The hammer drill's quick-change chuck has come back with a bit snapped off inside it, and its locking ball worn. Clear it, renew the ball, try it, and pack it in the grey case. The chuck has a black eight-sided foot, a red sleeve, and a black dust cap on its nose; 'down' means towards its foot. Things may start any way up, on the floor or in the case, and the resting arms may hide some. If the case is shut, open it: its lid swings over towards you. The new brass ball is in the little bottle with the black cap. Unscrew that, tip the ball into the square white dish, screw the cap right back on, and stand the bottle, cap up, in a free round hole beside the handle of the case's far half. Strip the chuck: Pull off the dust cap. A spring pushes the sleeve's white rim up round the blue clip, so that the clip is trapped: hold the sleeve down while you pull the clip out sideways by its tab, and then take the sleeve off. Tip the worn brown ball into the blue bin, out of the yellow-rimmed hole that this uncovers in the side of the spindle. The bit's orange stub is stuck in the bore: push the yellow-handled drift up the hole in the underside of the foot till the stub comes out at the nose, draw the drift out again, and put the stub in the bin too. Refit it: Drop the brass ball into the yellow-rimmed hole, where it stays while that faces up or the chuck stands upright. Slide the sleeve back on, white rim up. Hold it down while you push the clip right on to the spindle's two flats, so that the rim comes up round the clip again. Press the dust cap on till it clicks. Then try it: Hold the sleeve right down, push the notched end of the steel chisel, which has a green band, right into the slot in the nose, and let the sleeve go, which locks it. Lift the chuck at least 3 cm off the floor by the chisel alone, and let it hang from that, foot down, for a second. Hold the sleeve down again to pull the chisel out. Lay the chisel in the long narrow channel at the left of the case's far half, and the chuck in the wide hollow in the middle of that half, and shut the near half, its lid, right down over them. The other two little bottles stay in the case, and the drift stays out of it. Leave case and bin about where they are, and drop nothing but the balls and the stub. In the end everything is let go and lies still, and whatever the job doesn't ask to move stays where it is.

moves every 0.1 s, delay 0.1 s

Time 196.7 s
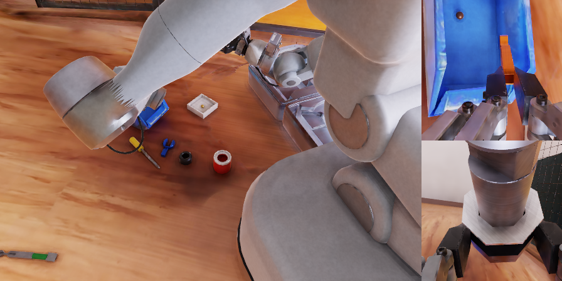C548 R492637491413477543548480586052e633606444 L448691467487574566550447569009e460582342

R499497499496496503490 L491511509497501503492
R499498501497497501490e502503495 L491509506497500502492
R499497500498498501490e502504493 L493508503497500502492
R501497503498499502490 L495506504
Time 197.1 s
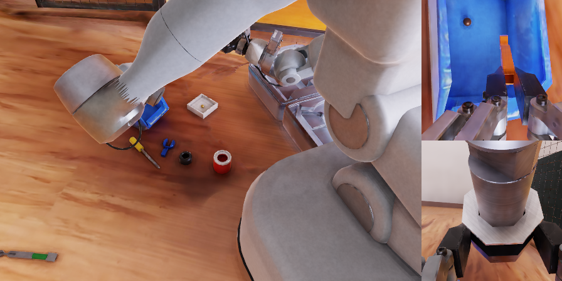C548 R491637490411477540544486589052e633606444 L445695469485577562552453571009e461585347

R500498501498499502490 L496507503498500501492
R499498501498499501490 L495506503498500502492
R498497500498498502490 L495505505498500502492
R499496500e500504492 L496505503
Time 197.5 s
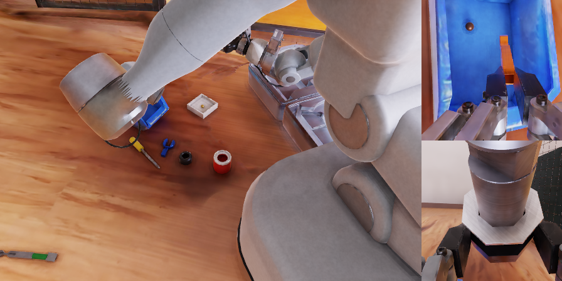C548 R491637490411477539542490590052e634606443 L443698471483578560553456572009e462587350

R499497501e501504492 L498503502
R500498502 L498501500
hold
hold
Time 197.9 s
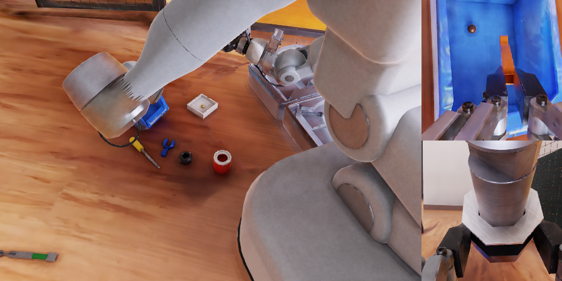C548 R491636490411477539542490590052e634607442 L443698471483578560553457572009e462587352

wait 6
L500500500500500500514
L500500500500500500514
L500500500500500500512
hold
hold
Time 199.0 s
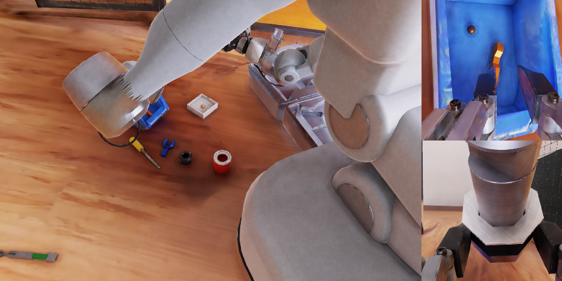C548 R491636490411476539542490590052e633607442 L443698471483578560554456572021e462587352

hold
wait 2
R501500499493496502490 L502494495
R501500499487492504490 L503487489
R502500499488490505490 L515487492498505502500
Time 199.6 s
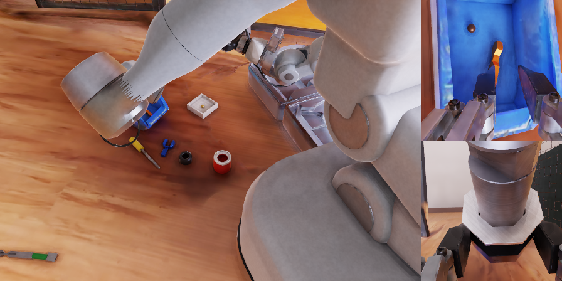C548 R491636490409477536537501593052e634607442 L443696469483579559554457572022e461586350

R501500499488490505490e501503494 L527491499497511505500
R502503500487491504490e500506489 L538495504496514505500
R503502503486492505490 L537497503495514506500
R502503502487491504490 L536498504495514507500
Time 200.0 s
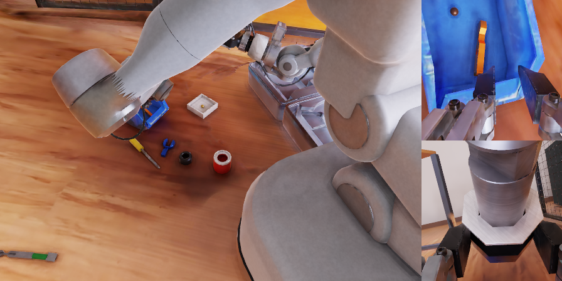C548 R491636489407475527521523595052e634607441 L455694469486581557569467564022e460584350

R501503501487491504490 L538500505495514506500
R501501501487491504490e493505491 L540502506495514506500
R501502500487491504490e491506490 L539502507495514506500e507510510
R503502504485492505490 L539504507495514506500e510513511
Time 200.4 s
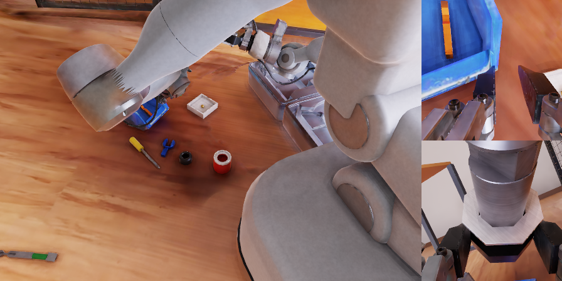C548 R491636488405474519507539592052e632608440 L467695470488584553582478553022e460585353

R503504502486492504490 L538506507495513506500
R501503502492495502490 L524504504497508504500
R501502501493495502490 L523505506497507504500
R501501500491494503490 L522508505496508505500
